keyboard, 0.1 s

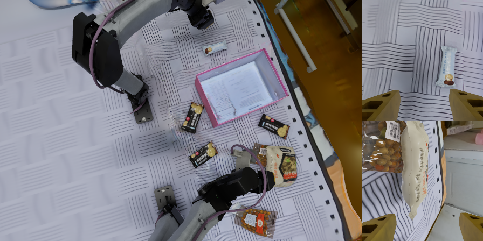R 272 698 -80, 84 53 11, 53 -85 3, 60. L 82 623 468, 50 82 27, 42 5 -91, 46. Camera 804, 0 99 16, 100 0 0

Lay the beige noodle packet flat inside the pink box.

R> d1 f1 x1
